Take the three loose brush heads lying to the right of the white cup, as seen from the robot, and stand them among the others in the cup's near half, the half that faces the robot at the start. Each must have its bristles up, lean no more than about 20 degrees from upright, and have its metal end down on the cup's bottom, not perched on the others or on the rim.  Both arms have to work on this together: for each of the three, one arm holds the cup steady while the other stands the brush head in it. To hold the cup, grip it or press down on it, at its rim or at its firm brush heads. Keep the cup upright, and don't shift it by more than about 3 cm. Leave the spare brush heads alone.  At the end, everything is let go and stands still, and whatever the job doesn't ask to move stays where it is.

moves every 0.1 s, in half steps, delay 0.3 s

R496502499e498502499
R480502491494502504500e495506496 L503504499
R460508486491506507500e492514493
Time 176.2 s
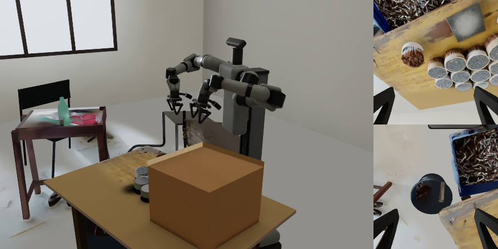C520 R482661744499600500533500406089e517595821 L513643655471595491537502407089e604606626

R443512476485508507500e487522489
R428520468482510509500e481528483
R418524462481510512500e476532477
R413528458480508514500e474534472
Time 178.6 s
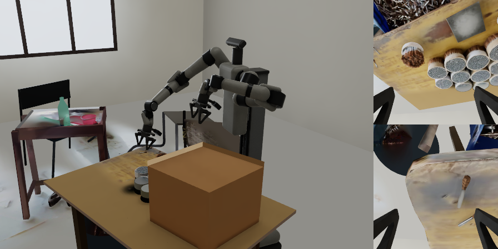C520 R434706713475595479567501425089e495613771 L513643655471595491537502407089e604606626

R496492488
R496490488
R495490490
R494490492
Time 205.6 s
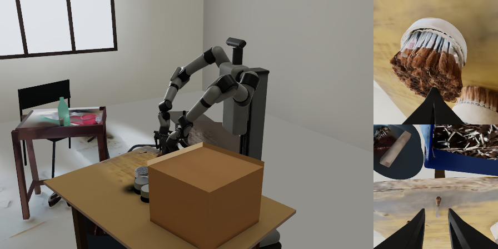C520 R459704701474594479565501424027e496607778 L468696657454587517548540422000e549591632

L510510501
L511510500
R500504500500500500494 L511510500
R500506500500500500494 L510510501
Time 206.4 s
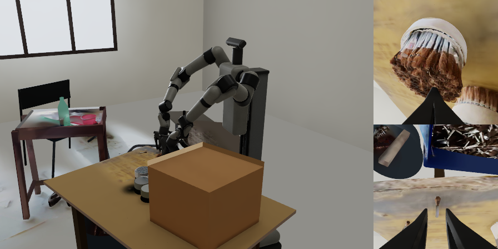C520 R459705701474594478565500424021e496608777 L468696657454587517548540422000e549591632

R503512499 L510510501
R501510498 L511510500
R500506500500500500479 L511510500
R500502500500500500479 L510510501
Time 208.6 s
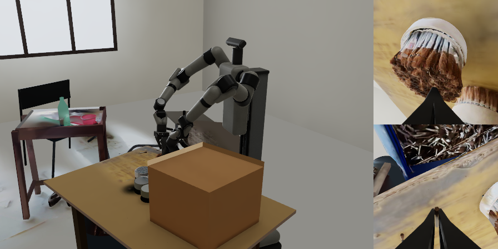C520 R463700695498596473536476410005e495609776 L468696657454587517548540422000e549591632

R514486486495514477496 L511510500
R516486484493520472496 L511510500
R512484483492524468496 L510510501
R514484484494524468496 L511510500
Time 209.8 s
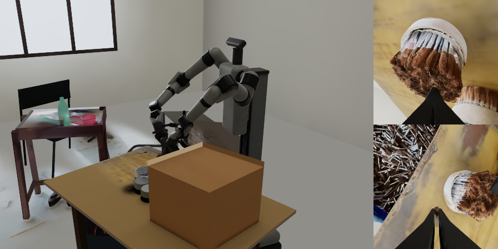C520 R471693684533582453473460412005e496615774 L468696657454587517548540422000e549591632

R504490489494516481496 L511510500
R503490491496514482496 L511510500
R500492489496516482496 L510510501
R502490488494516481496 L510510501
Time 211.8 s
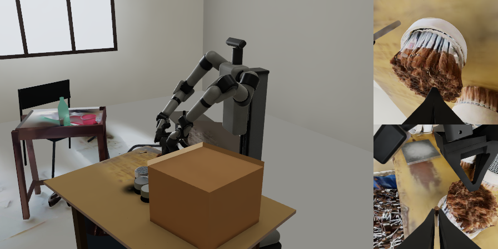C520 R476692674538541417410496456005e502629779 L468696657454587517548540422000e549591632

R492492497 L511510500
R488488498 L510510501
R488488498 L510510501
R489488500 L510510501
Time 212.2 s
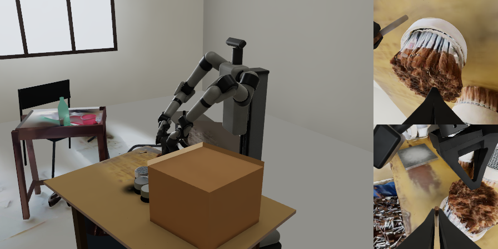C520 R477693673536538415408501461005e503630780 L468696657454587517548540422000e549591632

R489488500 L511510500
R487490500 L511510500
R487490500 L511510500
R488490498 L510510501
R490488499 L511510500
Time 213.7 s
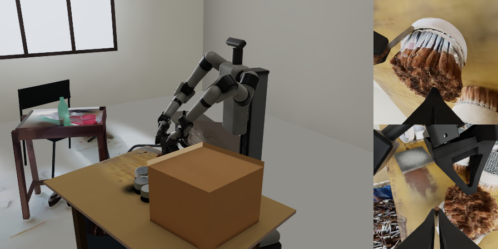C520 R476692670535538414407501462005e503631778 L468696657454587517548540422000e549591632

R489500488 L511510500
R493502491 L511510500
R496504494 L511510500
R497502497 L510510501
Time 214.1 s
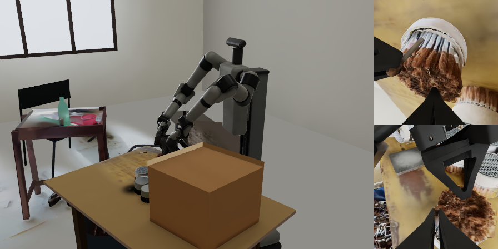C520 R475693667534538414407500463005e503632775 L468696657454587517548540422000e549591632

R497500497 L510510501
R497496497 L511510500
R498494495496498501496 L511510500
R498494495493498502496 L510510501
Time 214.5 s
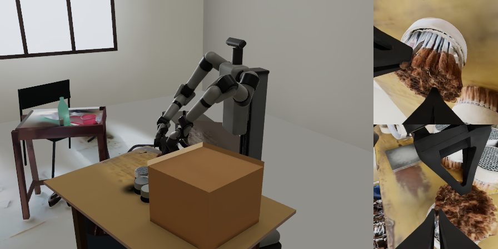C520 R474696667534539414407501464005e503633773 L468696657454587517548540422000e549591632

R498494495493498502496 L510510501
R499496497495496502496 L510510501
R498494495495496502496 L511510500
R496492494493498502496 L511510500
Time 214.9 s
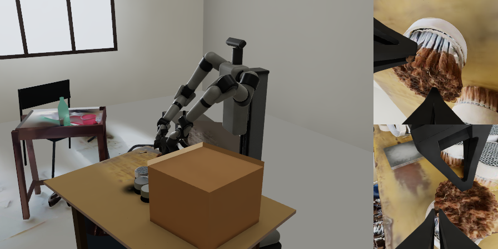C520 R474698667534539414407502464005e503634772 L468696657454587517548540422000e549591632

R497494497494498500496 L511510500
R499496497 L511510500
R498496499 L510510501
R500496500497498503514 L510510501
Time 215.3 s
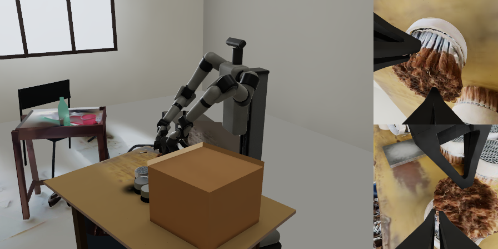C520 R474699667534539414407501464005e504635771 L468696657454587517548540422000e549591632

R501496503497498503514 L508510501
R499496502497498501512 L508510501
R498490499 L508510501
R496490499 L509510499
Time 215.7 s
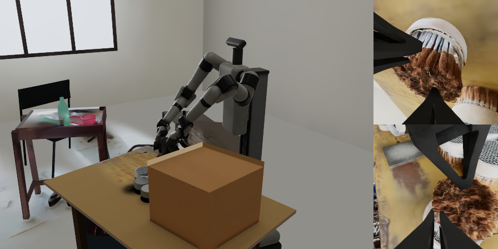C520 R474699666534538414407501463011e504635770 L468696657454587517548540422000e549591632

R496490499 L508510501
R498490499 L508510501
R498490499 L508510501
R498488499 L508510501
R498488499 L508510501
R499488497 L509510499
R497488497 L509510499
R496488499 L508510501
R498488499 L508510501
R499488497 L508510501
R499488497 L508510501
R498488499 L508510501
R496488499 L508510501
R497488497 L508510501
R499488497 L509510499
R498490499 L508510501
R495486502 L508510501
R494484504 L508510501
R491480514498496506500 L508510501
R486476521499494508500 L508510501
R483478517499494508500 L508510501
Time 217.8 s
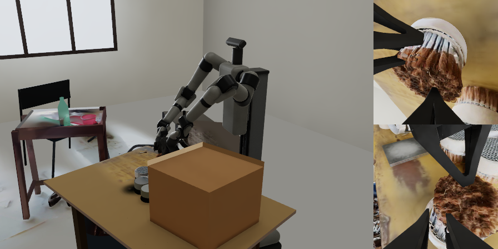C520 R474700667534539414407502463017e504635771 L468696657454587517548540422000e549591632

R486478516503486516500 L508510501
R487476519507480524500 L508510501
R486476514504484518500 L508510501
R485474514503484520511 L508510501
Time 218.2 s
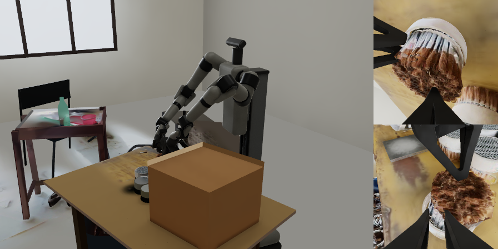C520 R472699670534542416408499462017e503633773 L468696657454587517548540422000e549591632

R485480518507478524511 L508510501
R488480515504482518506 L508510501
R481476510503484520500 L508510501
R483482519507480524500 L508510501
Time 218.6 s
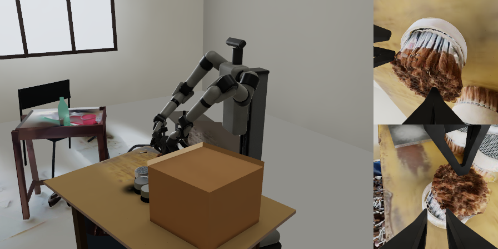C520 R470698674537551423413491452024e501629773 L468696657454587517548540422000e549591632

R486482514504482518500 L508510501
R482482515504484518500 L508510501
R482488521509480522500 L508510501
R486486516507482517500 L509510499
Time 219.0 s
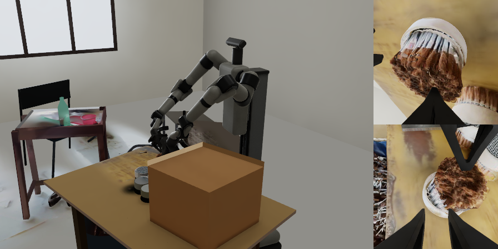C520 R467696676537560429420482443027e499625773 L468696657454587517548540422000e549591632

R482482515506482519500 L508510501
R481486517508478524500 L508510501
R485486512505484517500 L508510501
R483486511505484517500 L508510501
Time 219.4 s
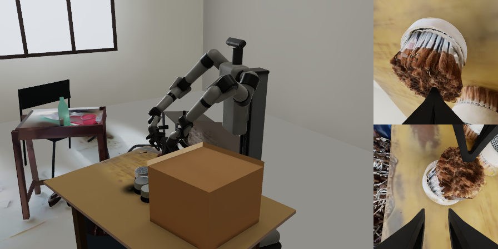C520 R464696680536569437428477435027e497622773 L468696657454587517548540422000e549591632

R483490517509478522500 L508510501
R486486510507482517500 L508510501
R485482505505482517500 L508510501
R485490512509478522500 L508510501
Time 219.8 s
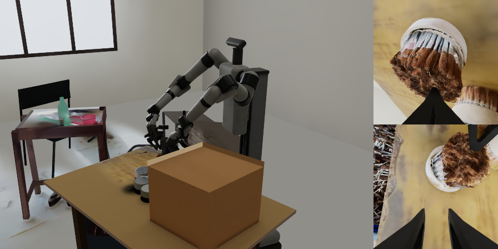C520 R461696684531577445438473427027e496619772 L468696657454587517548540422000e549591632

R488490511507482517500 L508510501
R487488508507482517500 L508510501
R481492510509478522500 L508510501
R487488508505482515500 L508510501
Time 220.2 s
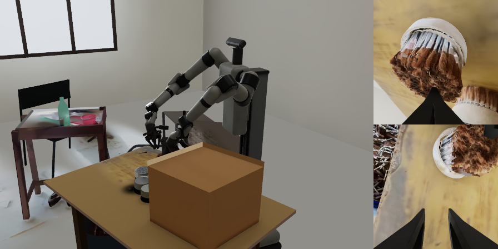C520 R457696686526584453449471419027e495616771 L468696657454587517548540422000e549591632

R486488504505482517500 L508510501
R481492510509478522500 L508510501
R486490504505482517500 L508510501
R487488502505484517500 L508510501
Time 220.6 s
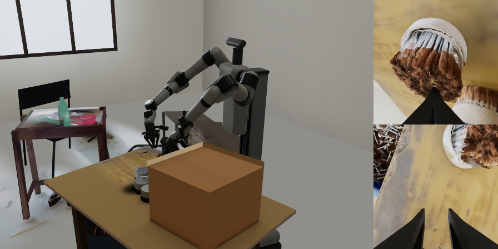C520 R454697689520590461461472413027e494613770 L468696657454587517548540422000e549591632

R482494509507480522500 L508510501
R485492505505484515500 L508510501
R487490502505482515500 L508510501
R483494505508478520500 L508510501
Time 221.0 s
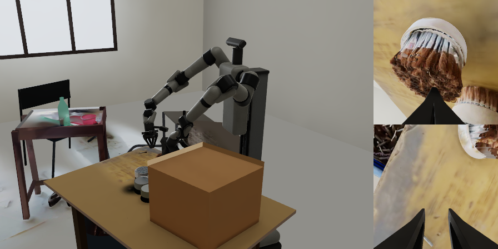C520 R450698693512595470473474407027e494611768 L468696657454587517548540422000e549591632

R488492504505482517500 L508510501
R488494504505484515500 L508510501
R487498508509482518500 L508510501
R488496504507482515500 L508510501
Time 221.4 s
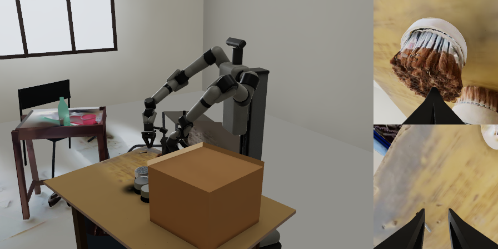C520 R446698694502597476486477404027e494610767 L468696657454587517548540422000e549591632

R490496499505484515500 L508510501
R490496499505484515500 L508510501
R490500503506484513500 L508510501
R492496499505488510500 L508510501
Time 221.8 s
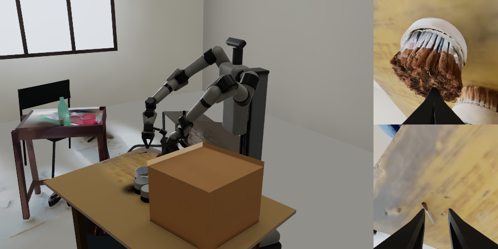C520 R443700697493598482497481402027e494609767 L468696657454587517548540422000e549591632

R493494495504488512500 L510510501
R494498500506486513500 L508510501
R489498500505488515500 L508510501
R487494500505490515500 L508510501
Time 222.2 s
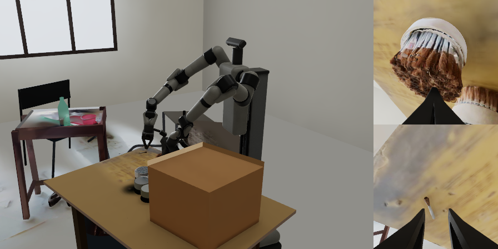C520 R441701698486598486506486401027e494608766 L468696657454587517548540422000e549591632

R491490495501494509500 L508510501
R491492497503492510500 L508510501
R487496500505490515500 L508510501
R490498499507486517500 L508510501
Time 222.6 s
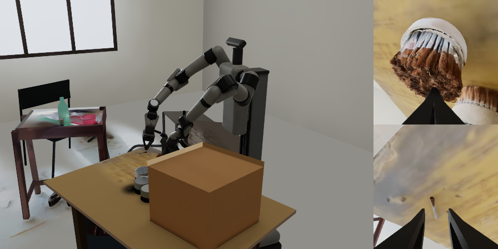C520 R441703699479597489514492401027e494608766 L468696657454587517548540422000e549591632

R496496494504490512500 L508510501
R492494497503492510500 L509510499
R491496497503492510500 L508510501
R492496497502496507500 L508510501
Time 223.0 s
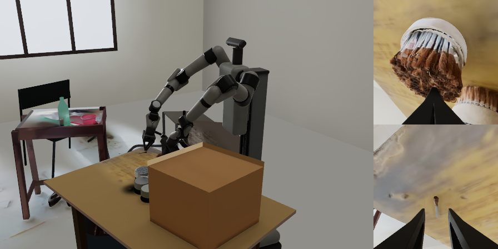C520 R439704700472596491521498402027e494608766 L468696657454587517548540422000e549591632

R496496494 L510510501
R498500493 L508510501
R498504495 L508510501
R498500495 L508510501
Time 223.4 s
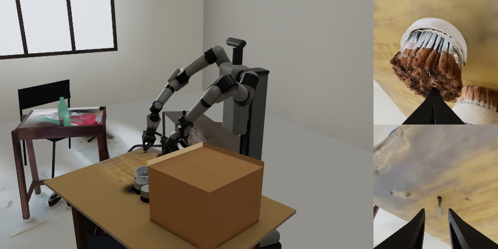C520 R438704701467594493525501403027e494608765 L468696657454587517548540422000e549591632

L508510501
R499498497 L508510501
R497496497 L508510501
R499496497 L508510501
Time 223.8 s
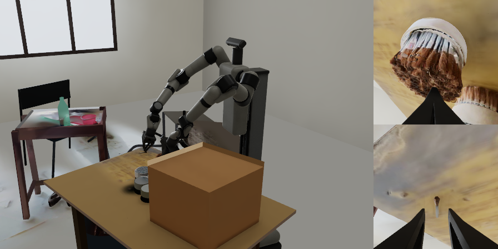C520 R438705700467594492525501403027e494608765 L468696657454587517548540422000e549591632

R499496497 L508510501
R499496497 L508510501
R497498497 L508510501
R498498499 L508510501
R499496497 L509510499
R499496497 L508510501
R499496497 L508510501
R499496497 L508510501
L508510501
R499500497498498499494 L508510501
R499502497498496499494 L508510501
R500508500500494500500 L509510499
R502512501501494498500 L508510501
R505514498 L508510501
R509516499 L508510501
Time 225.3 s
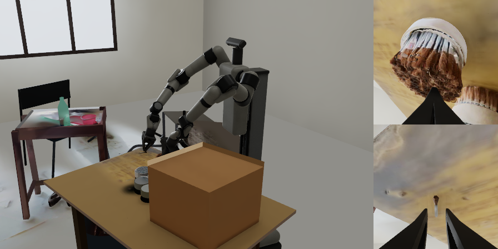C520 R438705700466594491526500404021e494609765 L468696657454587517548540422000e549591632

R511514500 L509510499
R509512499 L509510499
R509506499501496498479 L508510501
R507504498501496498479 L508510501
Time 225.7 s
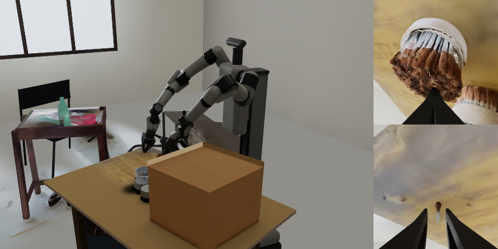C520 R437708700466594491527500404021e494610764 L468696657454587517548540422000e549591632

R506504502501498498491 L508510501
R506502502 L508510501
R506502502 L508510501
R506502500 L508510501
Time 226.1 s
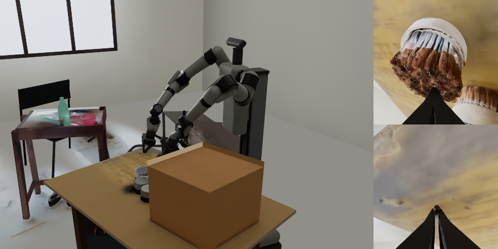C520 R437708699466593490528500404004e495610763 L468696657454587517548540422000e549591632

R509496499498502493497 L508510501
R511488498498504489497 L508510501
R517482495497508484497 L508510501
R517474493495510483497 L508510501
R517470493495510483497 L508510501
R514470496495508483497 L508510501
